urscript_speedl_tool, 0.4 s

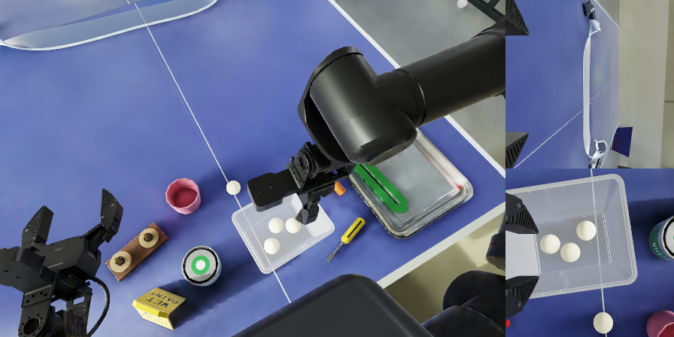R 97 610 203, -4 100 -1, -39 -1 92, 54. L -347 524 195, -28 28 92, 95 -3 30, 108. Camera 756, 0 90 43, 100 0 0

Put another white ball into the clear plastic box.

speedl(in_tool([0.117, 0.221, 0.005, -0.11, 0.62, 0.15]), a=5) # right
rq_move(98) # right
speedl(in_tool([0.000, 0.000, 0.000, 0.00, 0.00, 0.00]), a=5) # left
rq_move(0) # left
